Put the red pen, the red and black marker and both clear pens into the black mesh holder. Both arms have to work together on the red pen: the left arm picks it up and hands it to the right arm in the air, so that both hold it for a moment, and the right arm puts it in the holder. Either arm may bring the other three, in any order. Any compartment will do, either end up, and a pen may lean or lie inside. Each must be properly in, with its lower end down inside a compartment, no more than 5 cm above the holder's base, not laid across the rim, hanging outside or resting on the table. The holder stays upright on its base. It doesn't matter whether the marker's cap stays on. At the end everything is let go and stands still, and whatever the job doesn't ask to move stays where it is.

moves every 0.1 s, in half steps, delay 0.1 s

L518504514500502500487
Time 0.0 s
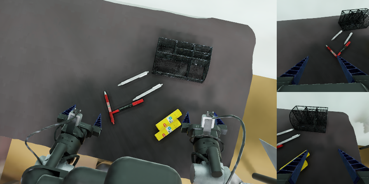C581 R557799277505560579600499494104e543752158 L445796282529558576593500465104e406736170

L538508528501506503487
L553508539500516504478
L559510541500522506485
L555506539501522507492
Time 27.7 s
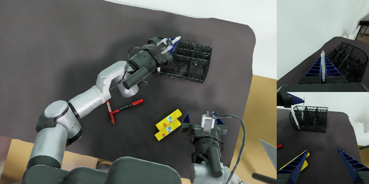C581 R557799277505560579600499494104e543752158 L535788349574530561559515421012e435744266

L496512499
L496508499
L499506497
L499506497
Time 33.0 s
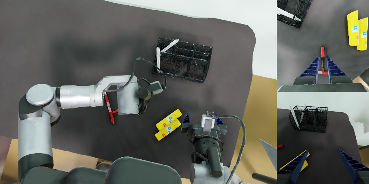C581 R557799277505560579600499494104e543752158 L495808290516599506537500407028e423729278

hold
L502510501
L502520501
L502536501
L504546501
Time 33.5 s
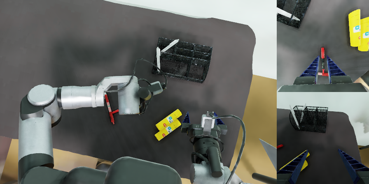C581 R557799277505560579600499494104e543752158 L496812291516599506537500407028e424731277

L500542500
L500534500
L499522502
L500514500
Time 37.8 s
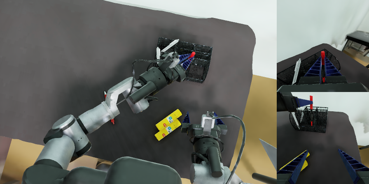C581 R557799277505560579600499494104e543752158 L549785331581519556558488420012e440752255

L499514502
L500512500501498498490
L500510500
L498514499
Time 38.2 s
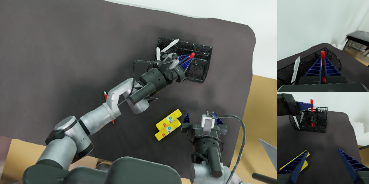C581 R557799277505560579600499494104e543752158 L549788331581518556559487420012e441753254

L497514501
L498508499
hold
hold
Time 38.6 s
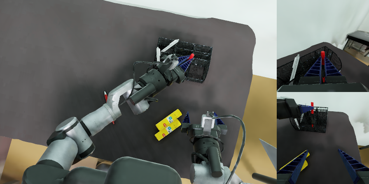C581 R557799277505560579600499494104e543752158 L549790331580518557559487420012e442753253

hold
L500498500501500498518
L500498500501500498518
L500502500500500500513
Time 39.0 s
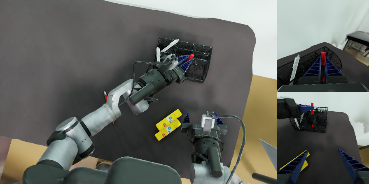C581 R557799277505560579600499494104e543752158 L549789331581518557559487420021e442753253

hold
hold
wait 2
L482494486
L463488474
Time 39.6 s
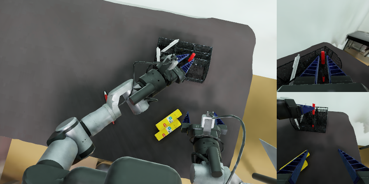C581 R557799277505560579600499494104e543752158 L548789331581518557559487420028e441754252

Re529494497 L447488466496498505500
Re536494495 L445484459490496509500
L451482461489496506500
L458484466481492510500
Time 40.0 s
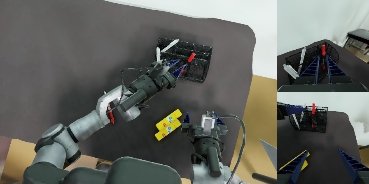C581 R557799277505561579600499494104e547752157 L536787323578525558562486422028e428757247

L459490468474488517500
Re531494497 L463484470474488517500
Re535492499 L460486471474486517500
L457488472472486517500
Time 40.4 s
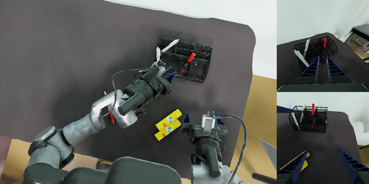C581 R557799277505561579600499494104e549751157 L527786317567548557571481433028e424757247

L460488471470486516500e496486531
L459486473472486517500e500482537
L457486472474488517500
L455490471472486515500
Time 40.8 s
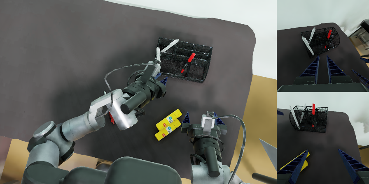C581 R557799277505560579600499494104e550751157 L519786311555566551580477444028e424755251

Re520496499 L455490471471484512500
R487484506503500503484e516498502 L454494469471482512500
R471470512505498509484 L453496468474480511500
R458456518510498519475 L450504465474478511500e491486522
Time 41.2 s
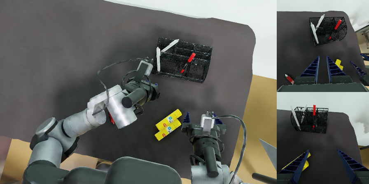C581 R555796278503559581600502494089e553750157 L507786303539583540589476462028e426753254

R451450519514498529482 L446510463474478511500e481482525
R453452520518498531474 L440514467478478513500
R458458520517500528482 L443518464481476510500
R472476510508500518491 L463514474487484506500
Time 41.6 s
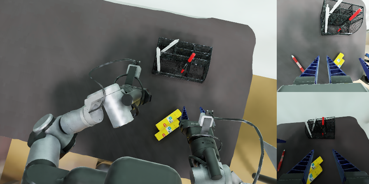C581 R545786283491549587597523497056e554750157 L495789296526592530596478483028e424751256

R468478511508498518483 L464518472489484506500e471488512
R457472517512498524483 L453524468488476508500e462486513
R464480514510500519491 L458518477494482510500
R462486513509500521500 L460522471494482509500
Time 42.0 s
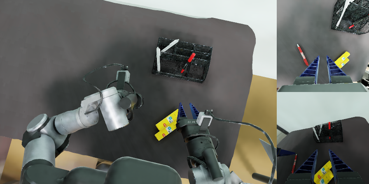C581 R538781286484541590593536500039e553750157 L487793290517595526598483498028e419750257

R452482517511498526500e504502506 L451530467496476511500e465488506
R462488515509498521500 L455528471496480511500e465480516
R460492514510498519500 L460526475499484513500
R455492514510498523500 L457530472499480513500
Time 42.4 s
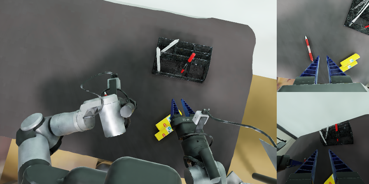C581 R529777289478529593587550505039e553751159 L478799284506597525598490515028e414748258

R458494513509498521500 L457528472499482513500e479478520
R467500513505500515500 L465520480501490509500e477478519
R470504510503500510500 L476516486500496504500
R475500509503498508500 L479514487499496504500
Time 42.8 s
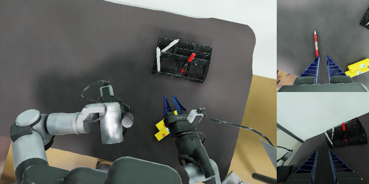C581 R523776292474522594581558508039e552752160 L472804280497597525597497523028e410746260

R480502507501498507500 L482514486e484482513
R483502504502500505500 L483510489501496503500e485474522
R486502503500500504500 L487506495
R488504502500500504500 L491506494
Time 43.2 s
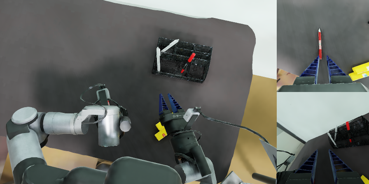C581 R519776294473519595579561510039e551753162 L468807278495597525597499526028e407742262

R490504503 L490506494499498502500e493480519
R488504502500498504500 L490506494e495474524
R488502502e510502506 L491504501
R494504500 L493504497
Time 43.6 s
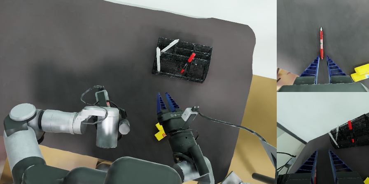C581 R517776294473517595577563511039e550754163 L467808277494597525596499526028e406740264

R496504499 L494500498e499486513
R498504499 Le501488513
R498504499
R499504497
